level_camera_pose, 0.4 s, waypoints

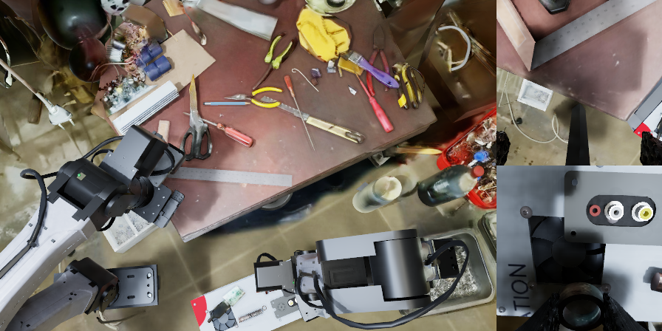R 115 1020 -7, 3 100 -4, -93 1 -38, 29. L -176 774 146, 11 98 17, 84 1 -55, 86. Camera 898, 0 97 25, 100 0 0
R529755248503600496407501462029 L456693287511598517584501445086

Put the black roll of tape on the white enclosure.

R529758247502600494407500464018 L456693287511598517583500445087
